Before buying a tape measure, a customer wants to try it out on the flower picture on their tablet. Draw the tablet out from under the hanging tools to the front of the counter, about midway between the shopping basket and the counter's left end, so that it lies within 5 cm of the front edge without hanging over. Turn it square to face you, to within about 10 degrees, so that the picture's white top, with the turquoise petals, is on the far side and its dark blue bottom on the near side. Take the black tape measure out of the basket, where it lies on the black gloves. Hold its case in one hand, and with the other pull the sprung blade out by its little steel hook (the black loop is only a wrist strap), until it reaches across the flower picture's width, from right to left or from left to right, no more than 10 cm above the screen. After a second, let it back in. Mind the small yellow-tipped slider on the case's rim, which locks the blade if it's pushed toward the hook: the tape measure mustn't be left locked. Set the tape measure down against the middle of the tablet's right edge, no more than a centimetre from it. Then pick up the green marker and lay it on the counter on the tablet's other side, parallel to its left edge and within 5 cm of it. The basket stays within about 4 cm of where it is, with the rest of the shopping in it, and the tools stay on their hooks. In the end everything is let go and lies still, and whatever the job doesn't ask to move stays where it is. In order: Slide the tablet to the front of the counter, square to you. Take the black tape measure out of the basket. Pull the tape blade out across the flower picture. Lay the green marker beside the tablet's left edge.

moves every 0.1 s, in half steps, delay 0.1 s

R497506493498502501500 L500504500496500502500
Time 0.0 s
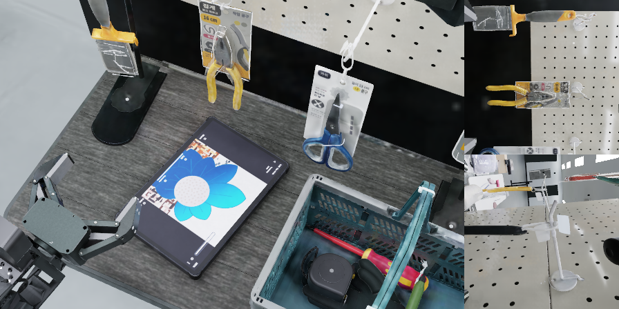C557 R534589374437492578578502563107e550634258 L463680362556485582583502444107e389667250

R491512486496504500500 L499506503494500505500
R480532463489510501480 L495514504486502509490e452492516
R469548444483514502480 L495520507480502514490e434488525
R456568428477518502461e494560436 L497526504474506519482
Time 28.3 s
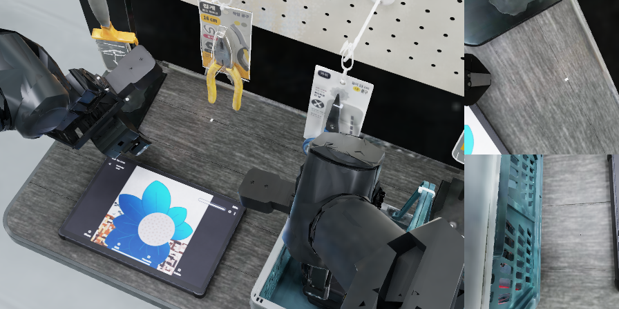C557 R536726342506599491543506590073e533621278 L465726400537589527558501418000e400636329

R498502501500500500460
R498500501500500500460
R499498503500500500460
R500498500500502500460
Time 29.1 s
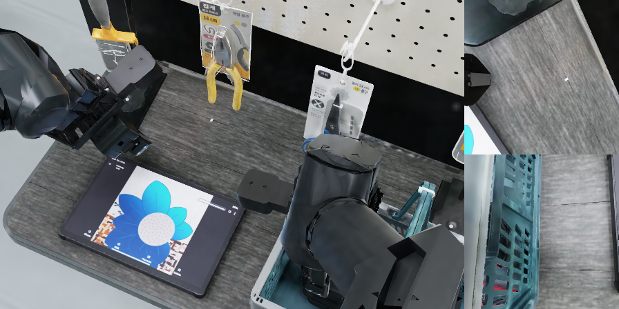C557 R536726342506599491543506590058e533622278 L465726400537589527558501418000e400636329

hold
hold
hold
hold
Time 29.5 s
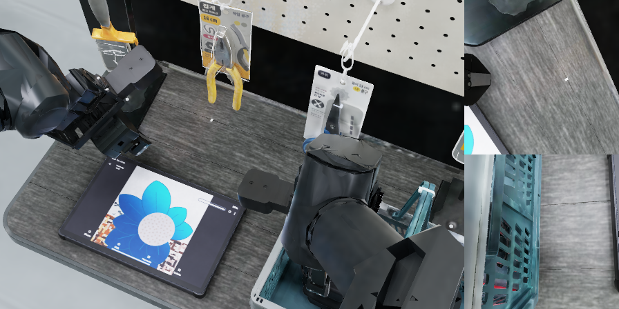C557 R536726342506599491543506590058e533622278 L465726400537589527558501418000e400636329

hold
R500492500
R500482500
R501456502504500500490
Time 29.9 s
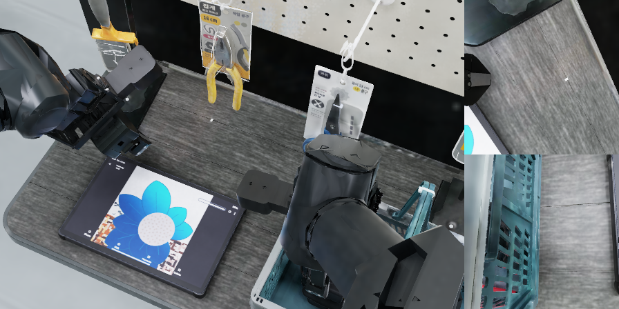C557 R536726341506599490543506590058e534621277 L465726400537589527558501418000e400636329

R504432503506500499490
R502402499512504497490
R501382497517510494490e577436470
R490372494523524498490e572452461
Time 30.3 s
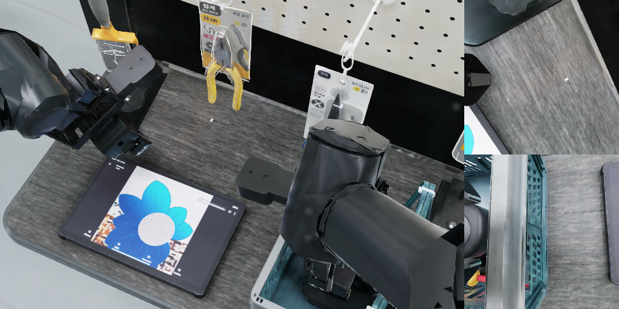C557 R536712340508600495546501589058e544613275 L465726400537589527558501418000e400636329

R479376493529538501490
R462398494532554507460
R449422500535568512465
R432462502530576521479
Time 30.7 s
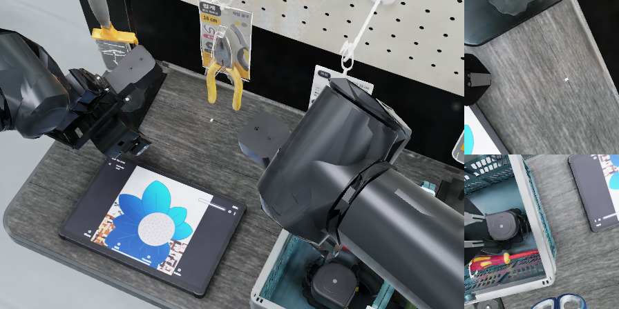C557 R533690339511599513571483569015e554609268 L465726400537589527558501418000e400636329

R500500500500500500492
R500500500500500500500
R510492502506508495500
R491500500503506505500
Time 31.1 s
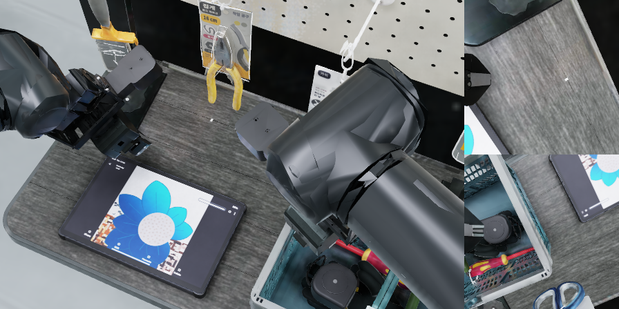C557 R530688339510598518578481560000e554611268 L465726400537589527558501418000e400636329

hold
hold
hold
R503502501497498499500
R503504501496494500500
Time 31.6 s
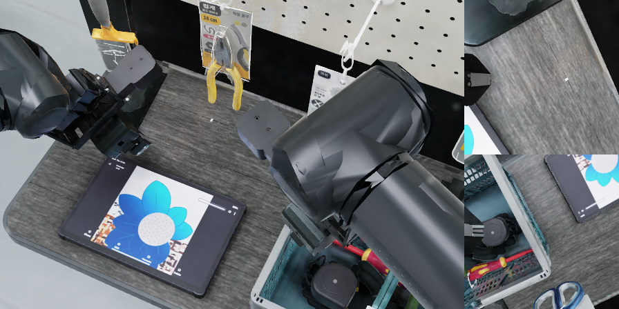C557 R530689339509598518579482559000e554613267 L465726400537589527558501418000e400636329

R507508505490486498518
R512514506483480497518e483436530
R519518507479474493537e470432539
R527518509476472492527
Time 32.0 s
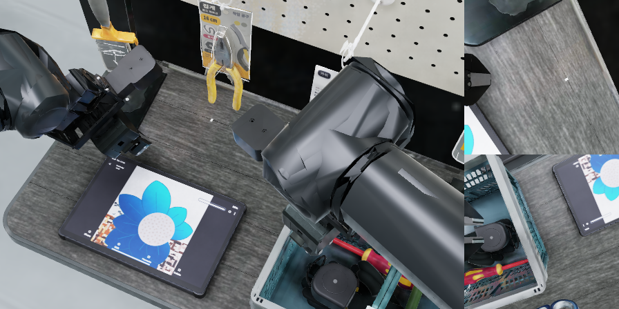C557 R529692339506599509572490569018e552606271 L465726400537589527558501418000e400636329

R526526508476472492539
R525534506477474493527
R522546500482480495525
R521554499488484494513
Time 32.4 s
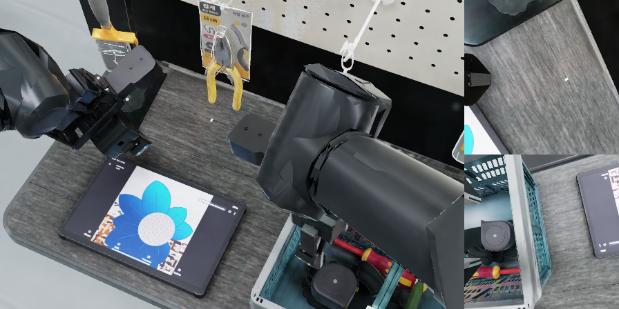C557 R532698341508600494557500582061e544601277 L465725400537589527558501418000e400636329

R514558493492492497510
R508560489495496498506
R506542490e495542494
R503528492e499534494
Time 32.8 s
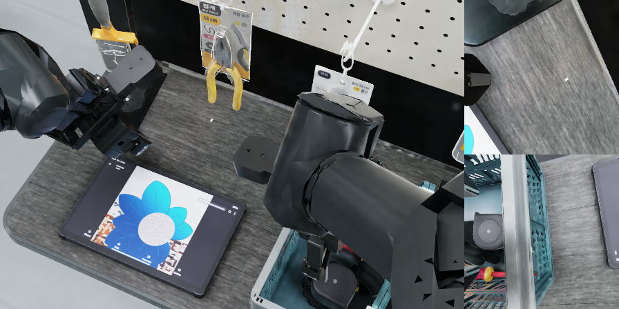C557 R535708340511599491552502585072e540607279 L465725400537589527558501418000e400636329

R498512496
R501504497
hold
hold
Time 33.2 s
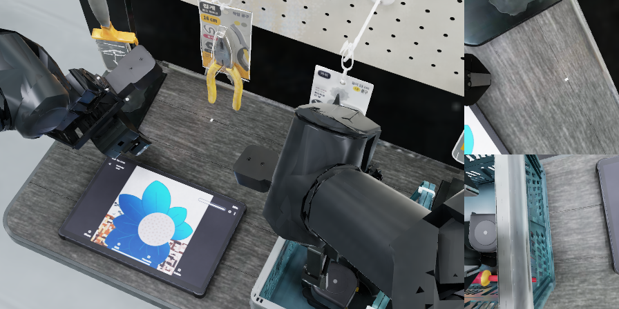C557 R535711340510599490552503585073e540611278 L465725400537589527558501418000e400636329

R504518498
R505536496
R505554491498502501500
R506560490
R506556490
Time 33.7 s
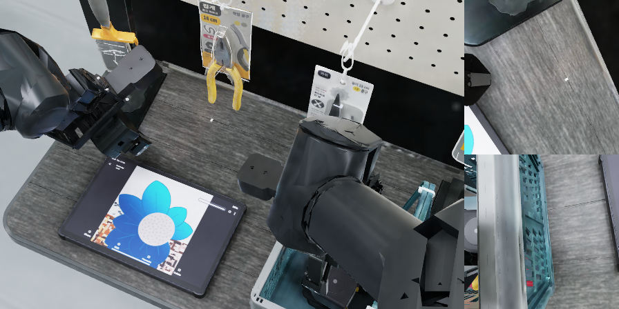C557 R536716340509599491553503585073e538614278 L465725400537589527558501418000e400636329

R505550491
R504536494e487538491
R503526492e491532491
R495518494
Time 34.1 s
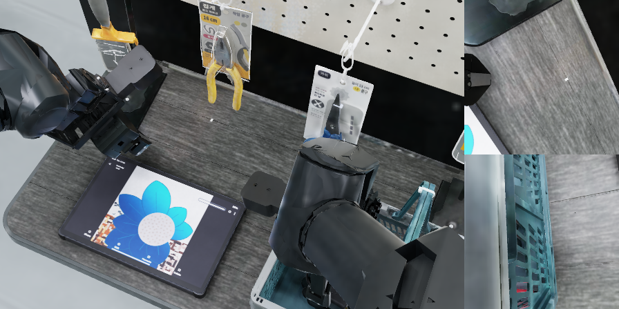C557 R538726339510599490552503585073e534622277 L465725400537589527558501418000e400636329

R500512496
R498504501500500500460
R497502499500500500460
R498500501500500500460
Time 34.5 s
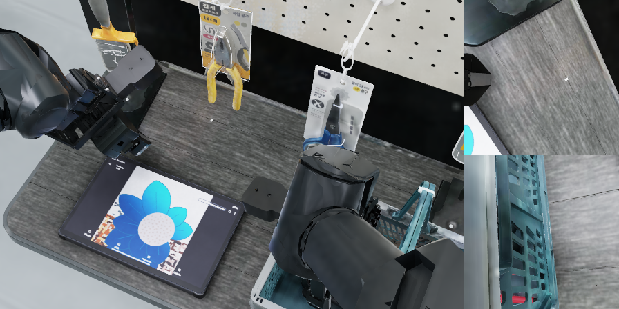C557 R538728338510599490553503585061e534624276 L465725400537589527558501418000e400636329

R498500501500500500460
R500500500500500500460
R498500501500500500460
hold
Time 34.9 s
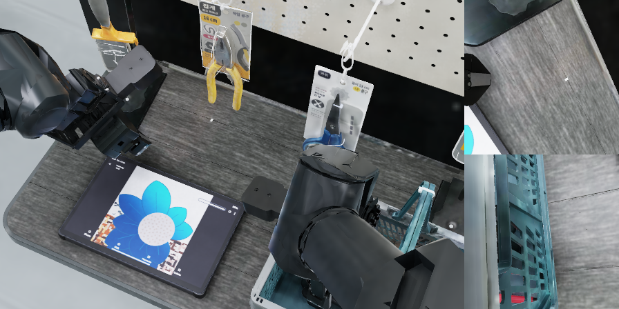C557 R538728338510599490553503585059e534624276 L465725400537589527558501418000e400636329

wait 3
R499492498 L500500500500500500528
R497486499 L500500500500500500528
R500462504502500499490 L500500500500500500521
R502442508505500497490 L500500500500500500506
R501414511511502495490
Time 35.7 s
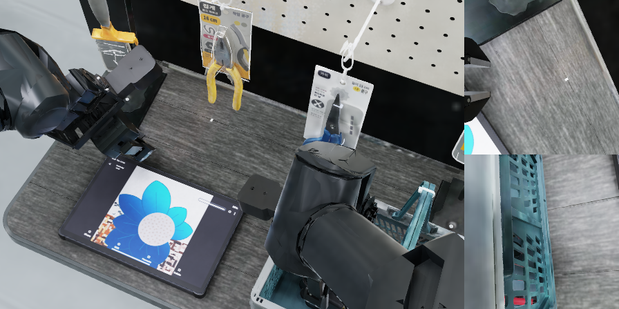C557 R536726337510599489553504585059e536622276 L465725400537589527558501418027e400636329

R500394509516502492490
R495378509525506492490e569452469
R492372506531512494490e566466462
R478388504532528502490
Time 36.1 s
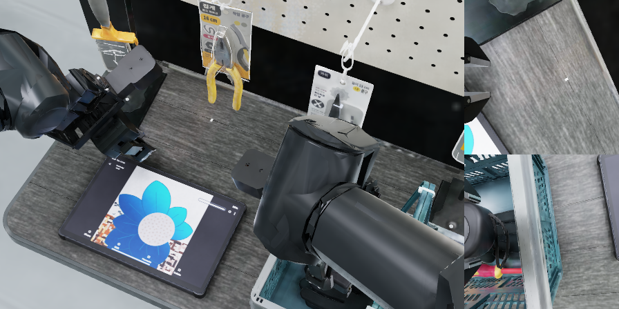C557 R536704338516599502556489582059e548612272 L465725400537589527558501418028e400636329

R469404504534538506490
R453438503532552516490
R443462505529564524490
R438472510531584527490
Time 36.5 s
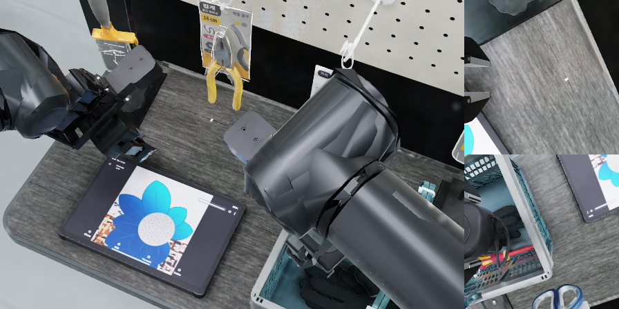C557 R530689339516597519574475562059e553615267 L465725400537589527558501418028e400636329

R419472512535602536490e496580464
R409476513532620543490e496586455 L499498494500504500500
R418478510523640544490e494592450 L498496486502506499500
R436488504510652544490e482590458 L496494464503518496489
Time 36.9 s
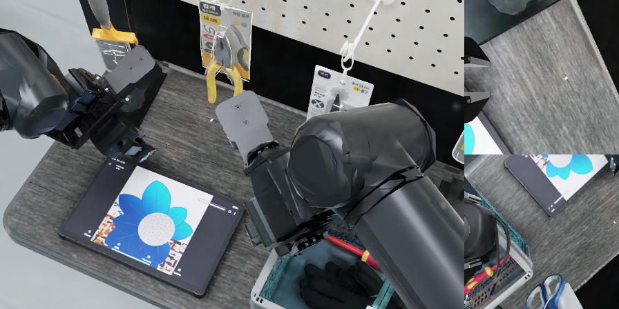C557 R517686344509594534593480530059e551623265 L465725399537589527556501417028e398636328

R443504496496650546490e467588467 L496490444504530494489
R443520492488634544490e451580481 L501488433505542493488
R433522499490616540490e449556500 L509490427505548493494
R435526507494600538490e453534509 L522492430507552492500
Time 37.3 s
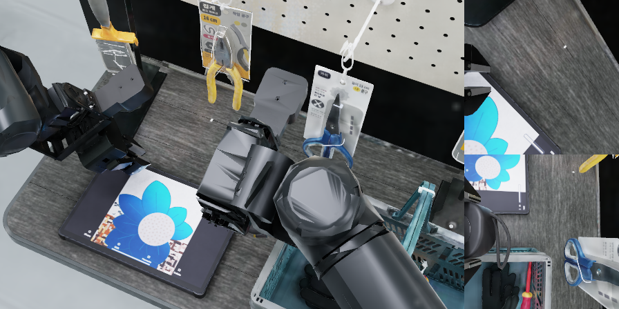C557 R509685347512594531591502458059e547634261 L465722390546586522540502408016e387636327

R443530512497592535490 L530492437508554489500
R461546507495586531490 L535492443508556489508
R474558501495578531490e450534502 L537492449509556491508
R492568497495574531490e459532493 L540492454507552492510
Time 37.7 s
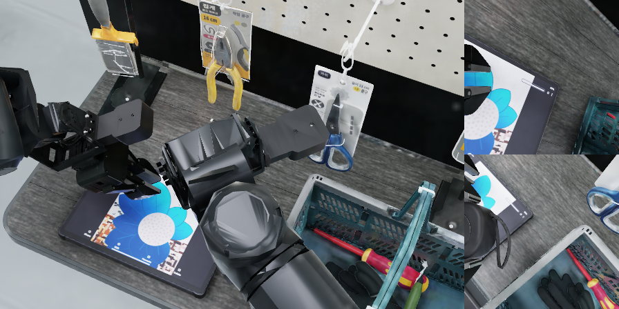C557 R499692350504598522534519408059e536642262 L472720376558581504497507400017e382635326

R500572496497572530490 L541492456506550490506
R503582492497564526490 L544494461505540493506
R506586490496558520490 L543498466505530496500
R511580490496544511490e471512499 L547496469503520496500
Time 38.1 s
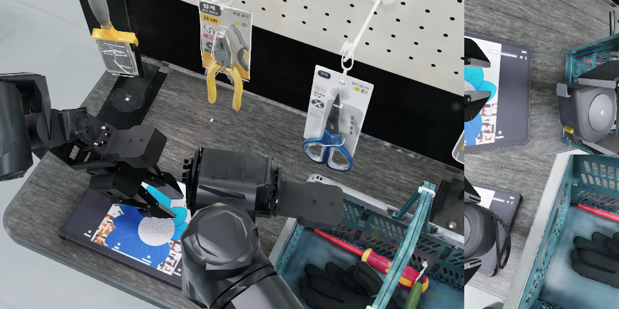C557 R500705350496598521487520403059e528649260 L479719368561578489468512406026e385635327

R508570489498532505490e481504502 L546498476501510497500
R511546495499520498490 L541498480e522514494
R505530496500512500490 L535500485e519514493
R501514497 L525500488
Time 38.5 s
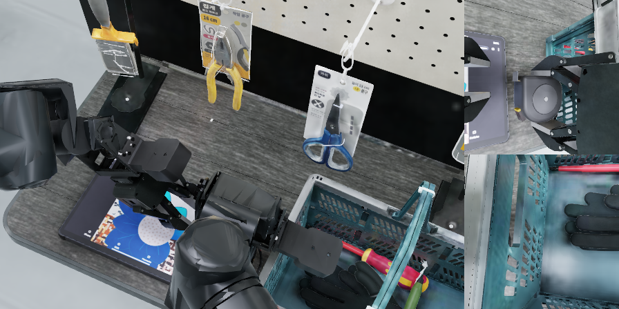C557 R502719349497598521461518410059e522651260 L488718362561577484459514410027e391637327

R502504499e511490508 L516500492
Re511488510 L505500497
R506494504
R504496503
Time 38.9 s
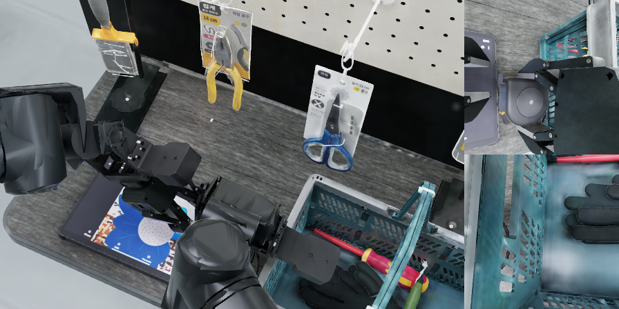C557 R501721348496598520459517410059e522650261 L491718361562577483459513410027e393638327

hold
hold
hold
L506500499
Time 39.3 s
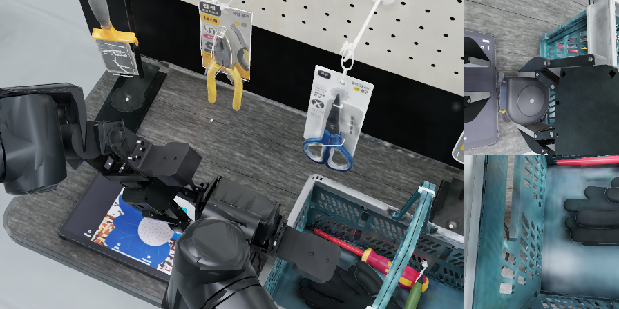C557 R502721348496598521459518410059e522650261 L491718361562577484459513410027e393638327

L512500497503502501500
L516500497
L513498498
L510500497
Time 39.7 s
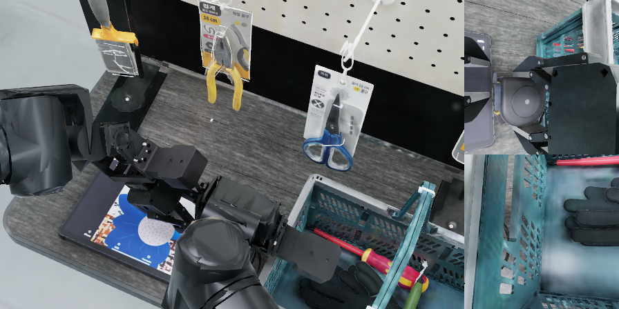C557 R502721348496598521459518410059e523650261 L493718360561577484458514410027e394638327

L510502497
L507500497502500499472
L502500499502500499472
L498500501500502500484
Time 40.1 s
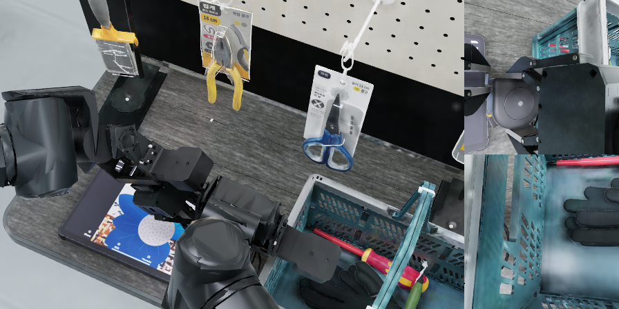C557 R502721348496598521459518410059e523650261 L495718360562577484459515410014e395638327

L498502501500502500489
L500502500501500502489
L500502500501500502489
hold
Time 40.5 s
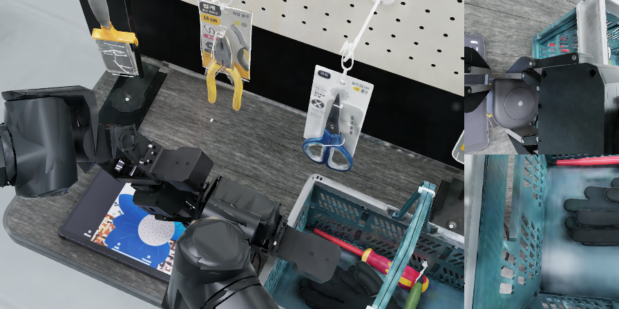C557 R502721348496598521459518410059e523650261 L495718360562577484458515410011e395638327

hold
hold
hold
L490500503
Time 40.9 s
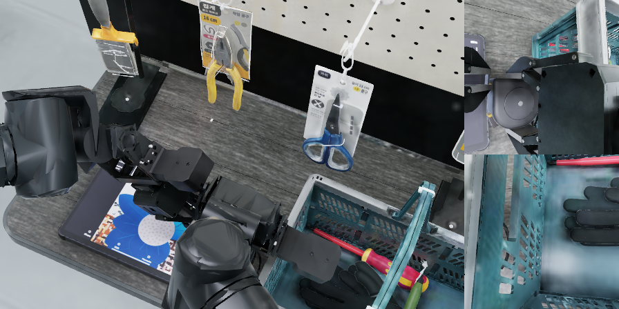C557 R502721348496598521459518410059e523650261 L495718360562577484458515411011e395638327

L483500506
L459500517
L441500526
L420500536
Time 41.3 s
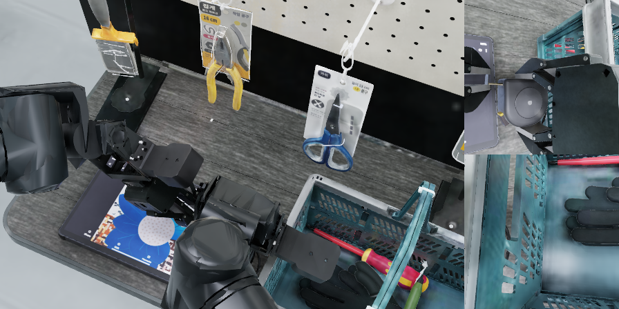C557 R502720348496598521459517410059e523650261 L492718361562577484458516411011e393638327

R504502500 L408502540
R504502500 L401502543
L403502542
L404500544
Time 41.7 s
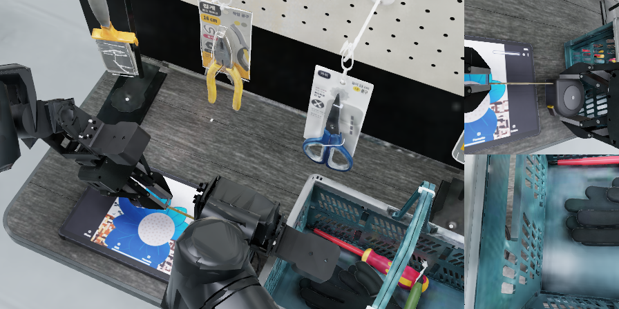C557 R502721348496598521459518410059e523650261 L473717370562577484457516411011e384635327

L404500544
L404500544
L404500544
L414500539
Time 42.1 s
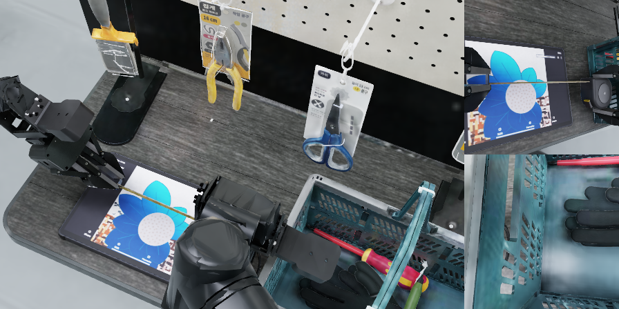C557 R502721348496598521459518410059e523650261 L454717379562577484457516411011e379633326

L425502534
L450502524e509510496
L470500517
L492498506
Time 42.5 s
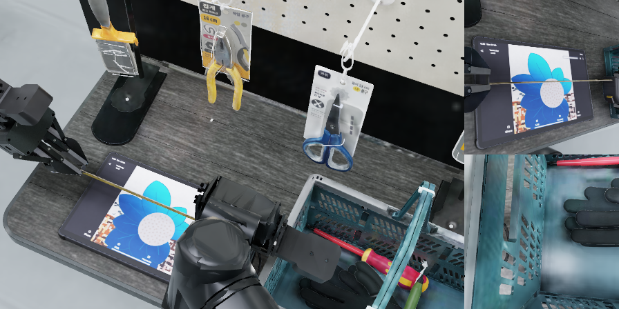C557 R502721348496598521459518410059e523650261 L441717384561578484457515411011e380634326

L497498504
hold
hold
hold
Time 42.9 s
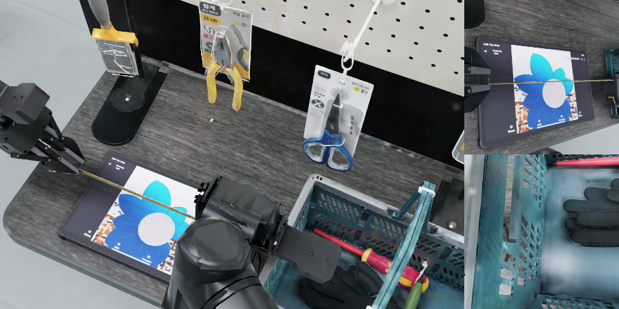C557 R502721348496598521459518410059e523650261 L440717385561578484458515411011e380634326

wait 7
L502500499
L505500497
L525500488
L545502478
L562502468
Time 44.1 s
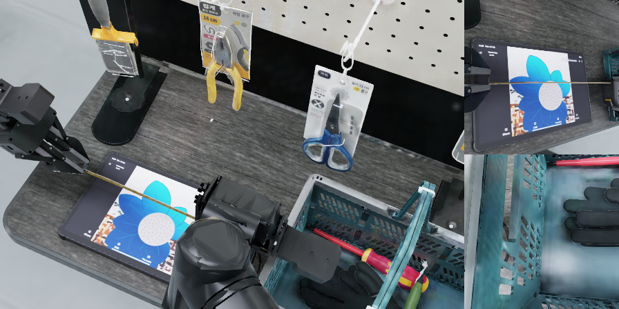C557 R502721348496598521459518410059e523650261 L444717384561577485459515410011e379634326

L569502464
L578502460
L584504457
L588504453
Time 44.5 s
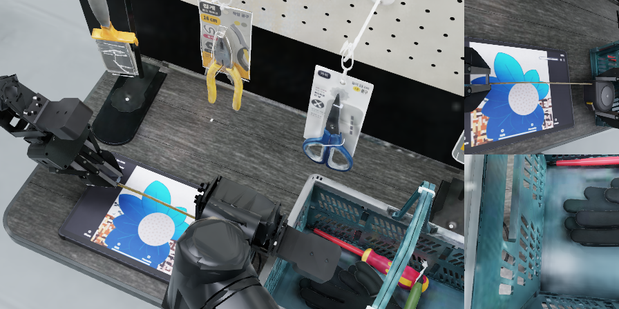C557 R502721348496598521459518410059e523650261 L458717377561577485459515410011e380634325

L589502455
L587502456
L588502458
L583502460
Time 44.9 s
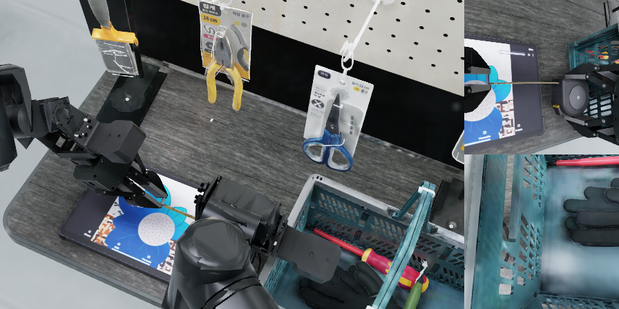C557 R502721348496598521459518410059e523650261 L475718369561577484458515410011e385637326

L576502464e539522493
L563500470e534522492
L558502472
L536500483
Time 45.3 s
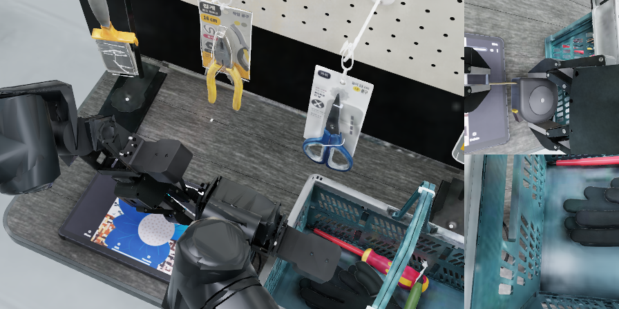C557 R502721348496598521459518410059e523650261 L489718362561577484458515411011e392640325

L518500491
L507500497500500500518
L507500497500500500518
L500500500500500500515
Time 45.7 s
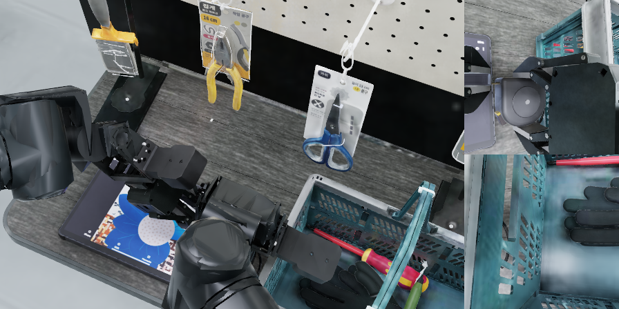C557 R502721348496598521459518410059e523650261 L493718360561577484458515410019e394641325

L496500502
hold
hold
L503498496
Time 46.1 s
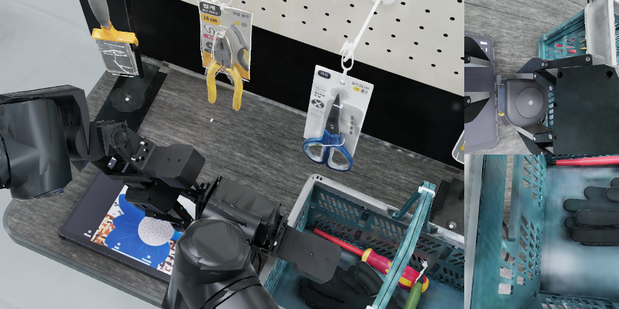C557 R502721348496598521459518410059e523650261 L492719361561577484458515410028e394641325

L503498496
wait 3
L495500503
L487500506
R510514502499500494490 L465494510500496500500
R521528503497502490490 L449490514500490500500
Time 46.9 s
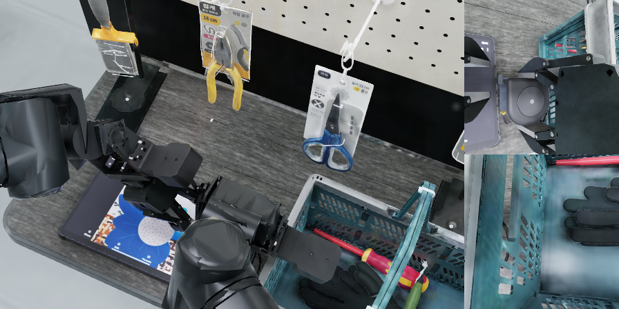C557 R502721348497598521459518411059e522650261 L490718361562577484458515410028e391640324

R520532506497500490490 L431484513500484500507
R519528507498500492490e493488517 L422476509500480500507
R508524503e498488514 L427476504501480502510
R506516504 L437476499500482500506
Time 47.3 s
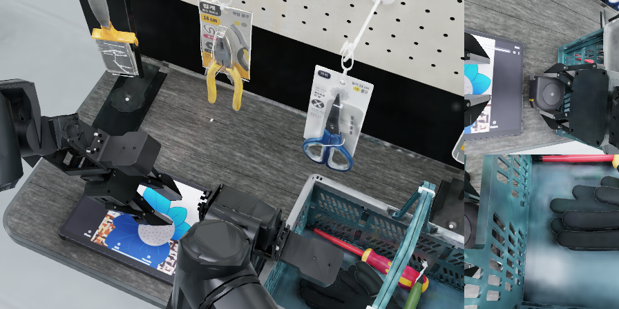C557 R506727349502598519459518411059e520649263 L478715364563577491468515406033e380638323

R501514502 L461482497500488500500
R501512502 L473490500500492500500
R499508503 L492494497
R498504505 L496500500
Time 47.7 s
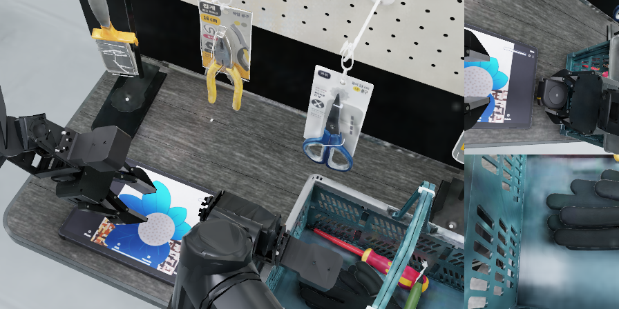C557 R506731349503598519459519411059e521647265 L469711364563577497477515404039e370634321

R500500504
R504496505
R504498503
hold
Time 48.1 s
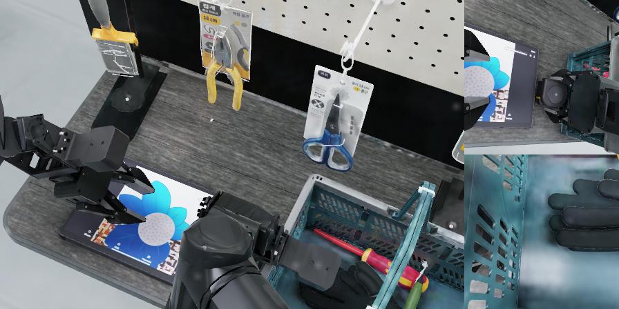C557 R506732349503598519460519410059e521646266 L469711364564577497477515404039e369634321

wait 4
R500500500500500500518
R500500500500500500518
R500500500500500500516
R499500498500500500506
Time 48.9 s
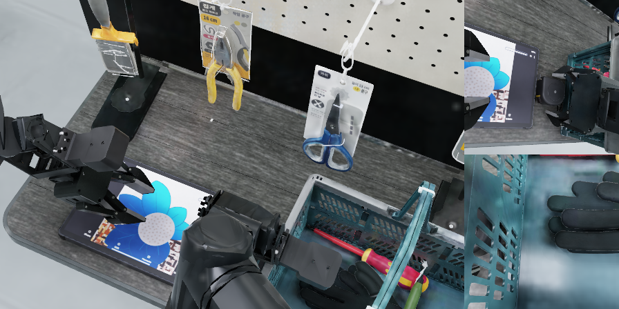C557 R506731349504598519460519411070e521645266 L469711364564577497478515404039e369634321

hold
hold
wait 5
R500494500
R500486500
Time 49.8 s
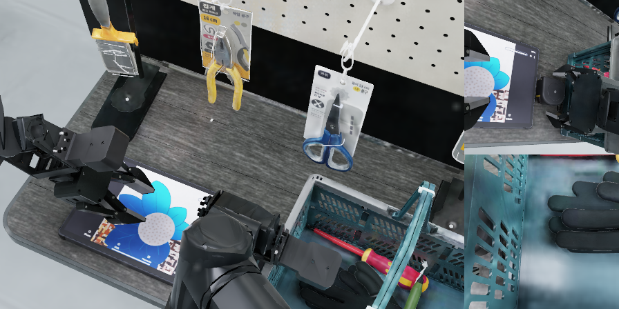C557 R506731349503598519460519411075e522645266 L469711364564577497478515404039e369634321

R498462501502498499500
R499440503501496497500
R498412501502488495492
R500390500504482494492
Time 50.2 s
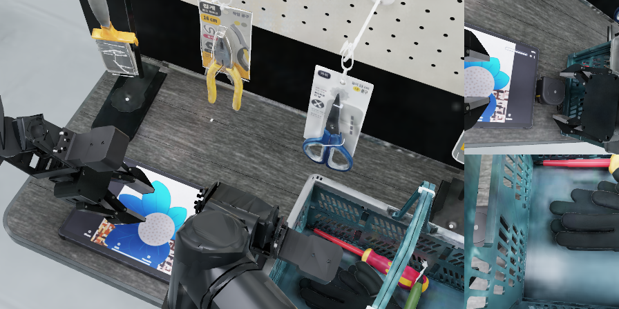C557 R506723348504598519462519410074e527643266 L469711364564577497478515404039e369634321

R503374496505474491482
R505366493504470489486
R519370489505462487482
R532378484505456487488
